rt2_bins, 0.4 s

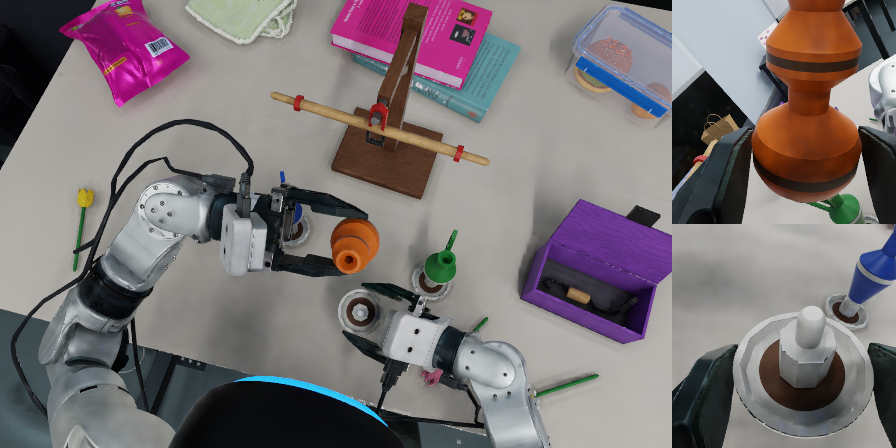R 212 -7 96, 20 92 -34, 96 -12 25, 56. L 240 15 262, 4 -100 1, -81 -4 -58, 46. Camera 88 -9 693, 36 9 -93, 25 -97 0

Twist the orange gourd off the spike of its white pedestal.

0 138 142 100 128 157 114 133 128 128 128 128 128 128 157
